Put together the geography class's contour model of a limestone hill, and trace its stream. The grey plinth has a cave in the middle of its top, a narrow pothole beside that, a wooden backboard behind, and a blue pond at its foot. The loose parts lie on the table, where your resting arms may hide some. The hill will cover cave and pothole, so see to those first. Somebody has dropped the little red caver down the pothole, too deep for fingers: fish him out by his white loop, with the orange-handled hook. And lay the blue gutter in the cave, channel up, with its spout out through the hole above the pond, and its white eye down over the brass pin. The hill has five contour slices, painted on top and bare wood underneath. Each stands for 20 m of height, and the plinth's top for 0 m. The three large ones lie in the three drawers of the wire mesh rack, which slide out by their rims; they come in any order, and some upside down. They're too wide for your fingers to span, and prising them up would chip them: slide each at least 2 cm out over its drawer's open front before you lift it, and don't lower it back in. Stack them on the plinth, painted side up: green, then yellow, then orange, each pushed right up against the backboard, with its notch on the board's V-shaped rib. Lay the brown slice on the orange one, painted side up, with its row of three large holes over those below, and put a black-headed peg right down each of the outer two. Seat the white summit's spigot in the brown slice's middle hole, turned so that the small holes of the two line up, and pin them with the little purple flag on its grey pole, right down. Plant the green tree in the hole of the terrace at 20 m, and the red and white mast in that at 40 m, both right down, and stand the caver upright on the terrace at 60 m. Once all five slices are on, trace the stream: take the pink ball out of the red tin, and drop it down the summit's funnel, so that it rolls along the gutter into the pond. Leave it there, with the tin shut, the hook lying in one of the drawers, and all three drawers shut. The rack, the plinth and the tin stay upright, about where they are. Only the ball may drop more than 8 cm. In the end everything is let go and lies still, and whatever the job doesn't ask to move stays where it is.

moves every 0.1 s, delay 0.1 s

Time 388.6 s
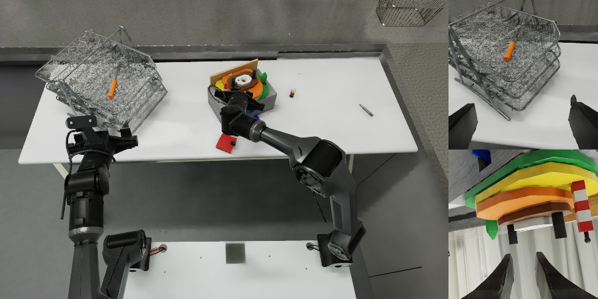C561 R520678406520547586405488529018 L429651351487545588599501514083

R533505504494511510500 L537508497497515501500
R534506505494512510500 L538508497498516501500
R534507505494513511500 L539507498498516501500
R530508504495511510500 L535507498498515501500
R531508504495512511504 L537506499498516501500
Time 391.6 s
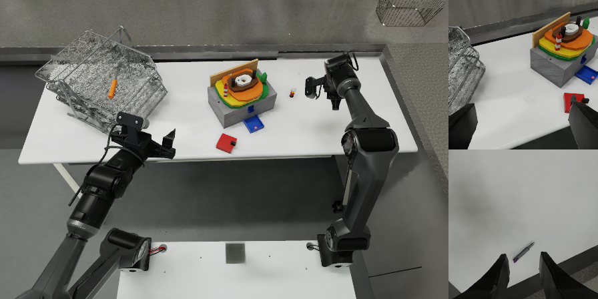C561 R600687410534588533509462592026 L459653351525546585596503471083

R520515514505511514500
R523516514506512514500
R526516515507514516500
R520514516507512514500
R524515516508513515500
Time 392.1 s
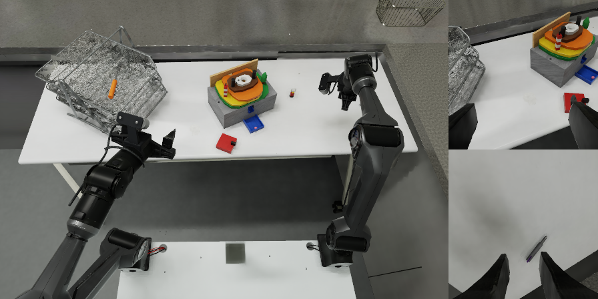C561 R612692412528592528530464588026 L459653351525546585596503471083

R526516516508514516500
R522514516508512515500
R525515516509513515500
R527516517510514515500
R523514517510513514500
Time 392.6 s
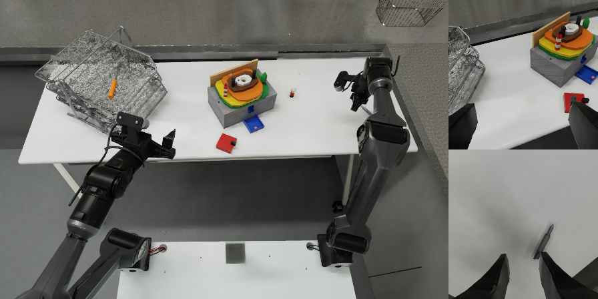C561 R625697413521594526550467580026 L459653351525546585596503470083

R526515518511513515500
R526514518512513515500
R526513518512513514500
R515508517511509511500
R511506517511508510500
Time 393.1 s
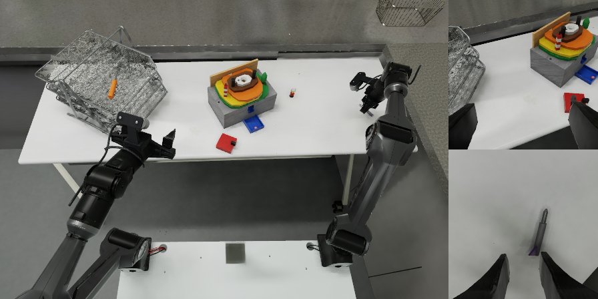C561 R637705414513595526566471569026 L459653351525546585596503471083

R509504518511507510500
R511504518511508509500
R510503517511508509500
R508501517511507508500
R506500517511506508500
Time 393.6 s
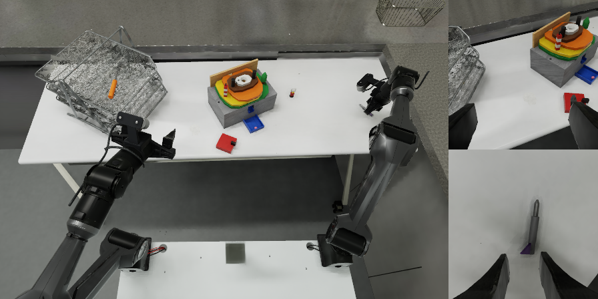C561 R643708414510596528572474564026 L459653351525546585596503471083

R505499517511505507500
R505499517511505507500
R505498517511505507500
R504497517511505506500
R501495516510504506500
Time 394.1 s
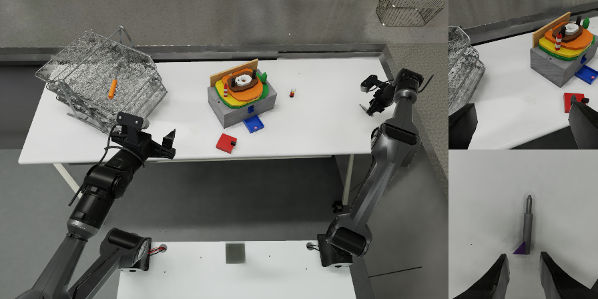C561 R646711415508595529576475560026 L459653351525546585596503471083

R499494516510504505500
R498493517510503505500
R498493516510503505500
R498493516510503505500
R498494515509503504500
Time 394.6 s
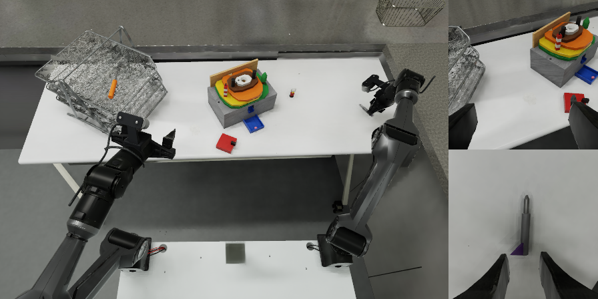C561 R646711416507595531577476559026 L459653351525546585596503471083

R498495512507502503500
R498497507504501502500
R499498504
hold
hold
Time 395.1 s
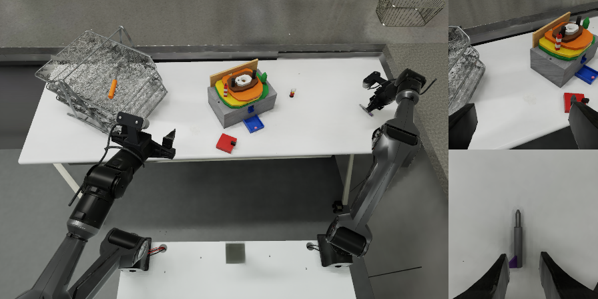C561 R646710419505593537579474556026 L459653351525546585596503471083

hold
hold
R500500499501507504500
R500500499502514508500
R500500499503519511500
R500500499503521512500
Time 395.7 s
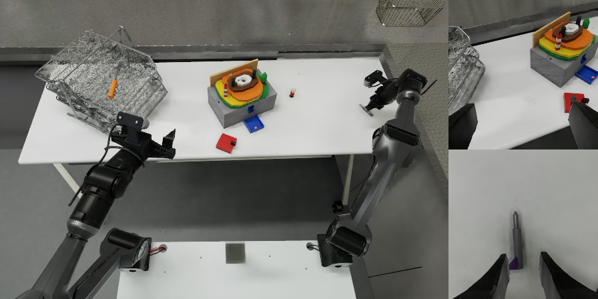C561 R646709419503593537585478548026 L459653351525546585596503471083

R500500499503521513500
R500498499503521513500
R499498499503521513500
R499499499502521513500
R499498499502520513500
